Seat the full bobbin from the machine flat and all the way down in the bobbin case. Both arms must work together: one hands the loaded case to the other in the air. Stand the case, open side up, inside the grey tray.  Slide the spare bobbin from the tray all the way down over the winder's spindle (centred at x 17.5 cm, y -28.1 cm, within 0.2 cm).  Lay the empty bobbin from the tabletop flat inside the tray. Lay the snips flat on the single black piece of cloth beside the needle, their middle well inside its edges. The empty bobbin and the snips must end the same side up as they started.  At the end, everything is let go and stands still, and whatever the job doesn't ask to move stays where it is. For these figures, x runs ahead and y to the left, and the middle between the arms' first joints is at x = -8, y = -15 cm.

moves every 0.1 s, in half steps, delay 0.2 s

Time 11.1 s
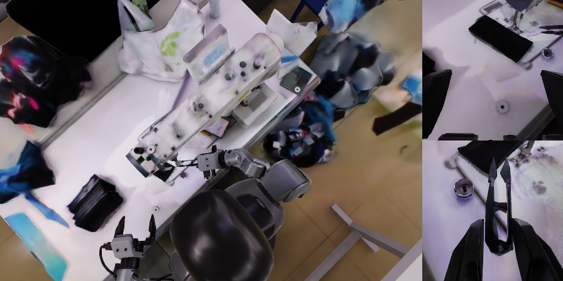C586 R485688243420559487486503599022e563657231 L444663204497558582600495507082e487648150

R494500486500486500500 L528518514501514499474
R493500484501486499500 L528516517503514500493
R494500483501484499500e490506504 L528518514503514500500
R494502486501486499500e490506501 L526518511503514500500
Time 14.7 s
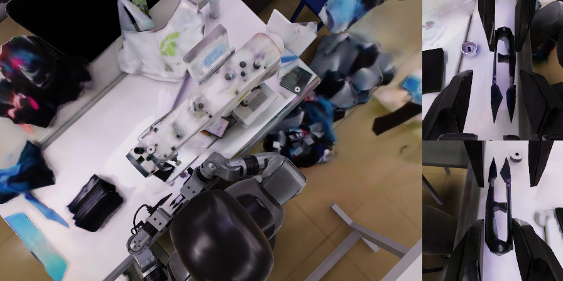C586 R477685216447559439426503568022e546663244 L470683213558552562574497433042e473644150

L507504504
L507504504501504499500
L507504504503506497500e486496503
L506502506504506499500e483496503
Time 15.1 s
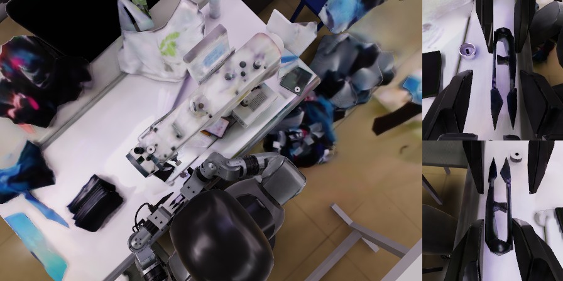C586 R477685216447559439427503568022e546663244 L471684214560551561573497431042e473645151

L507502504503504497500
L507500507504504499500
L503500506
L501498504
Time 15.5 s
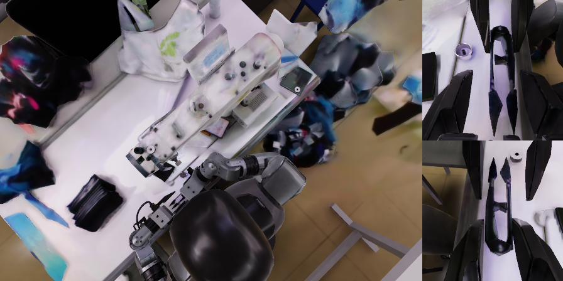C586 R477685216447559439427503568022e546663244 L472686214562551560570497429042e471645152

L501498501
L503496503
L503496503
L501496501
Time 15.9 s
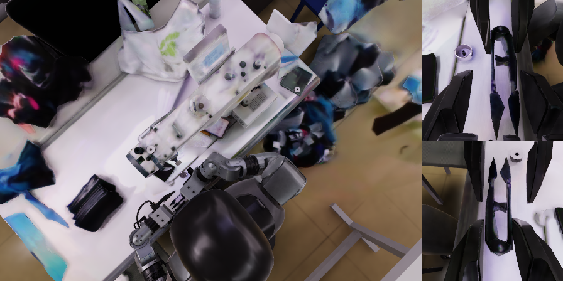C586 R477685216447559439427503568022e546663244 L472686215563551559570498428042e471645152

L501496501
L501496501
hold
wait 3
L501500499
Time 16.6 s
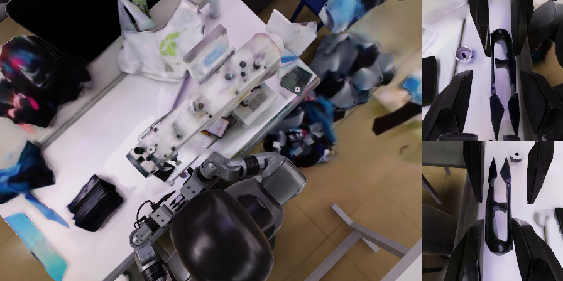C586 R477685216447559439427503568022e546663244 L473685215563550559570498428042e471645152

L503498497
L504498496
L504498496
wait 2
L499500501500498500494
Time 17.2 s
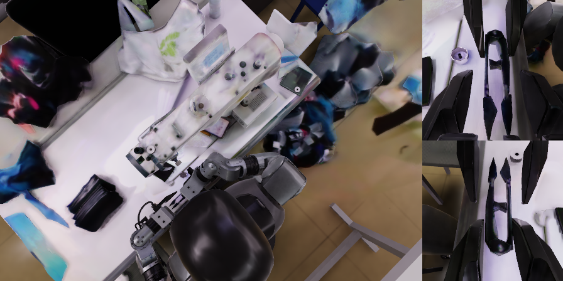C586 R477685216447559439427503568022e546663244 L474685214563550559569497428042e471645151

L499500501500498500494
L500500500500498500488
L500500500500500500488
L500500500500500500488
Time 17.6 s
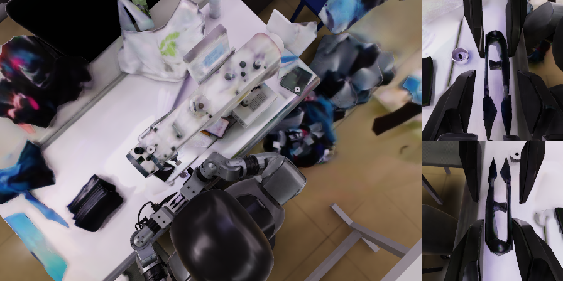C586 R477685216447559439427503568022e546663244 L474685214563550559570498428037e471644151

L500500500500500500488
L500500500500500500488
L500500500500500500488
L500500500500500500494
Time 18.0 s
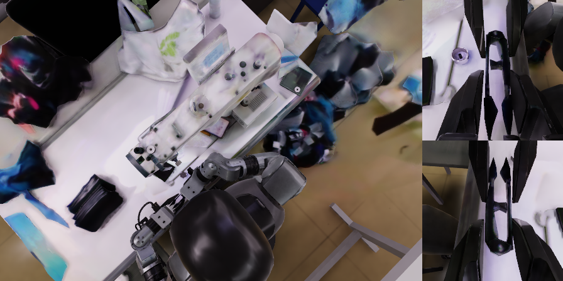C586 R477685216447559439426504568022e546663244 L474685214563550560570498428022e472644151

L500500500500500500494
L500500500500500500494
L500500500500500500504
hold
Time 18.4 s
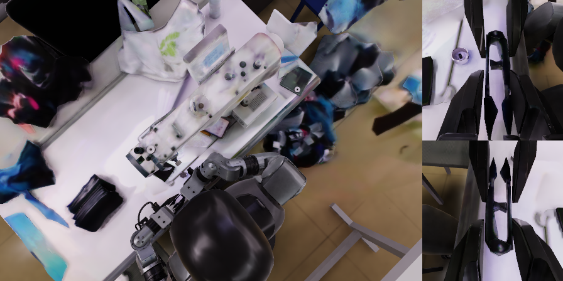C586 R477685216447559439426504568022e546663244 L474685214563550560570498428022e472644151

hold
R500500500500500500520
R500500500500500500520
R500500500500500500513
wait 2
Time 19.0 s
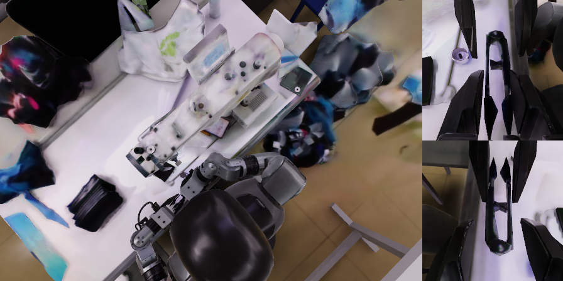C586 R477685216447559439426504568041e546663244 L474685214563550560570498429022e472644151

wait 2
R500494503 L490504496
R503488506 L479508490500498500500
R504484507499502501500 L470512485499494501500
R504488507 L477508489
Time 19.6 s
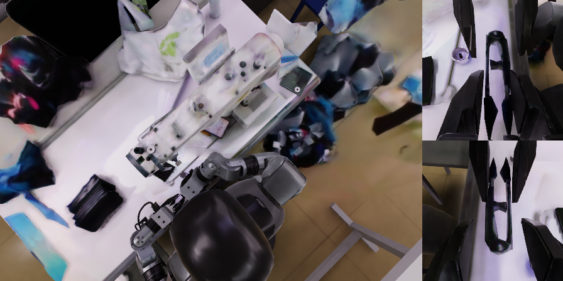C586 R477684216447559439426504567041e546663245 L473685214563550560570498428022e471644151

R500492506 L479508502499492499500
R499496504500504500500 L479510513499490499500
R499498504 L485508510499492499500e486500506
L494506503e490494501
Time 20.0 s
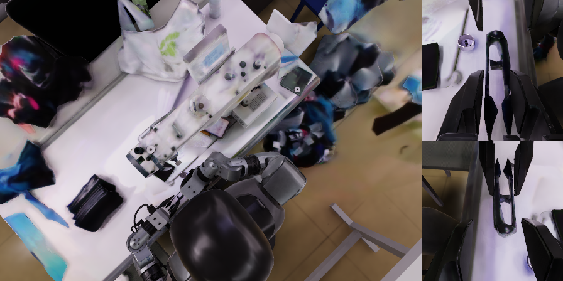C586 R477682216446558439427503568041e546663245 L470687212561551561572498430022e471645152

hold
hold
hold
hold
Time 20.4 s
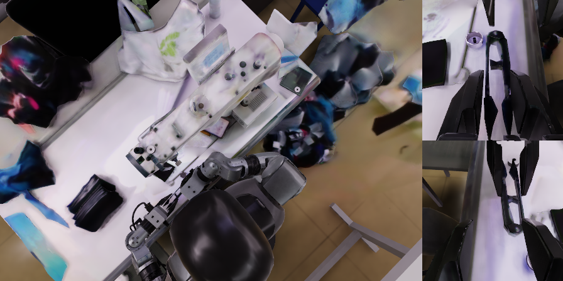C586 R477682217446558439427503568041e546663245 L468688214559551562574498432022e469645153

hold
hold
hold
hold
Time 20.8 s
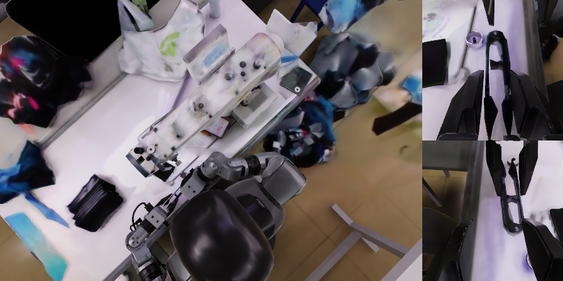C586 R477682217445558439427503569041e546663245 L468688214559551563574498432022e469645153

hold
Le500500500
Le500500500
Le500500500
Le500500500
hold
hold
hold
hold
Re499500501
Re500500500
Re500500500
Re500500500
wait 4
L487500499
L476500496500496500500
L473498496
L473498507503492500500
L473498519503490500500
L473498524503488500500
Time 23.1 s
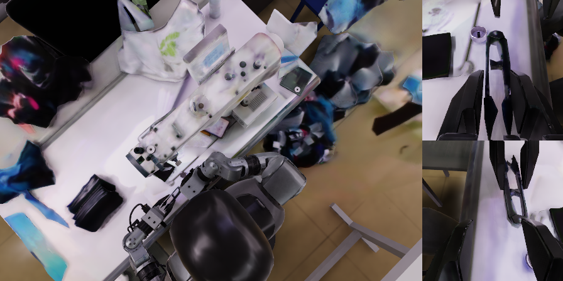C586 R477682217445558440428503569041e546663244 L465688213558551563575497434022e468645153

L475500526501486499500
L475500526501486499500
L480500523501488499500
L479502521501490499500
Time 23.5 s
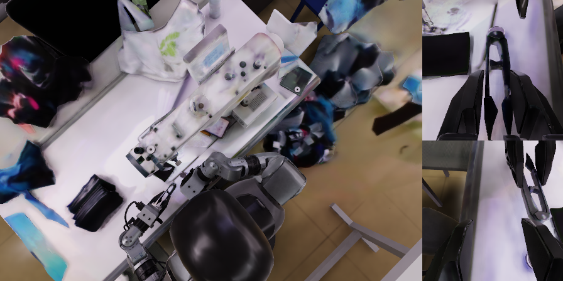C586 R477682217445558440428503569041e546663244 L461688216554550567578498438022e467646155

L478502523500488497500
L475502526500488497500e486504511
L475502526499486499500
L475504526499488499500
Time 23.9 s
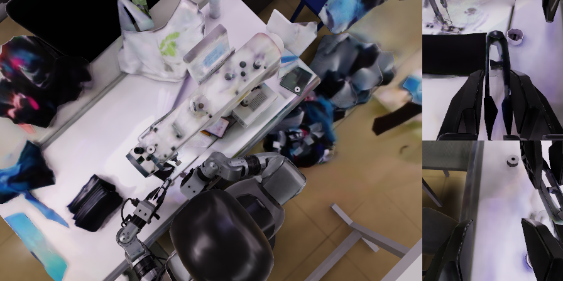C586 R477682217445558440428503569041e546663244 L456688221550550571583497444022e466648157

L475504526500488500500
L473502524500488500500
L480502520499490499500
L478502520499488499500
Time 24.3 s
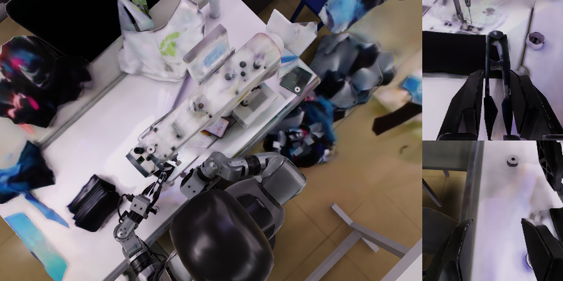C586 R477682217445558440428503569041e546663244 L452688224545550574586497449022e464649159

L475500523501488499500
L473500524500488500500
L472500526500488500500
L473502524499488499500
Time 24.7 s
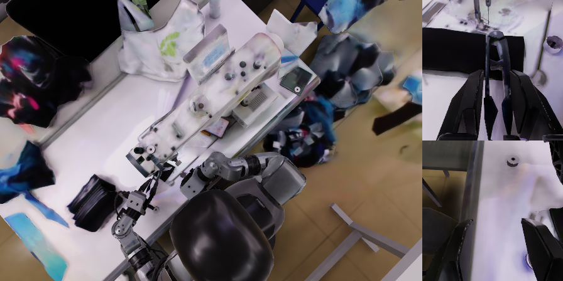C586 R477682217445558440428503569041e546663244 L448689228540550577590496456022e462650161

L470502524499488499500
L472502523499488499500
L476498527500488500500
L483494528500488500500
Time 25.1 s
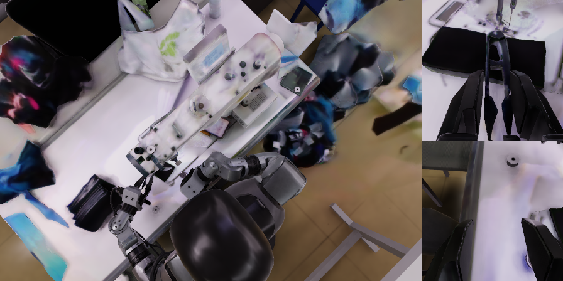C586 R477682217445558440428503569041e546663244 L444689231536551578592495461022e461651164

L487492530501490501500
L490488530501492501500
L492488526
L499490524503496503500
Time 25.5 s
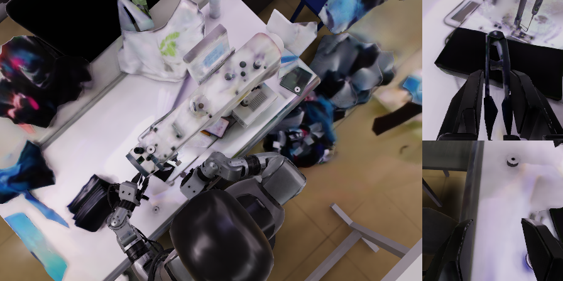C586 R477682217445558440428503569041e546663244 L440690235529552580595494469022e460652166

L503492523
L506492525
L503494523503498503500
L503492523
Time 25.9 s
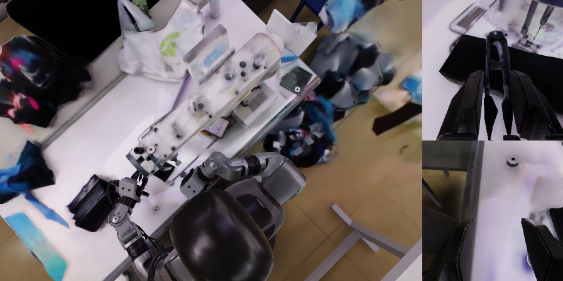C586 R477682217445558440428503569041e546663244 L440689238527551581596494472022e459652167

L503492520
L503496517
L502500513
L501502510504500504500
